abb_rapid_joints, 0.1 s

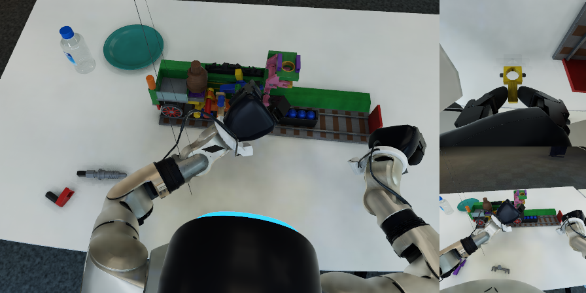R joints -26 -66 52 1 -65 36 27, 331 -339 65, 7 -61 -79, 99 14 -2, 13, tips -14 70 130, -14 91 128, -51 38 63. L joints -37 20 -52 10 86 17 26, 382 -34 152, 87 -23 -45, 5 -84 54, 12, tips 3 70 124, 4 89 130, 43 37 57. Camera -4 10 699, 44 6 -90, 14 -99 0
T_ROB_R: MoveAbsJ [-25.8,-65.8,52.2,0.8,-65.3,36.1,26.9], vmax, fine, tool0;
T_ROB_R: g_MoveTo 13.5;
T_ROB_R: Set_thumb [-14.3,70.0,130.1];
T_ROB_R: Set_index [-14.1,91.5,128.1];
T_ROB_R: Set_middle [-50.7,38.3,62.9];
T_ROB_L: MoveAbsJ [-37.0,19.9,-51.9,9.9,85.9,16.6,26.0], vmax, fine, tool0;
T_ROB_L: g_MoveTo 12.3;
T_ROB_L: Set_thumb [2.5,69.8,124.2];
T_ROB_L: Set_index [3.7,89.2,129.7];
T_ROB_L: Set_middle [42.7,37.0,57.3];

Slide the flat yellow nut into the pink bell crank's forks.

T_ROB_R: MoveAbsJ [-31.3,-64.6,46.9,-0.5,-56.2,32.4,30.7], vmax, fine, tool0;
T_ROB_R: g_MoveTo 0.0;
T_ROB_L: g_MoveTo 0.0;
T_ROB_L: Set_thumb [2.5,69.9,124.2];
T_ROB_L: Set_index [3.8,89.7,130.0];
T_ROB_L: Set_middle [42.7,37.0,57.2];
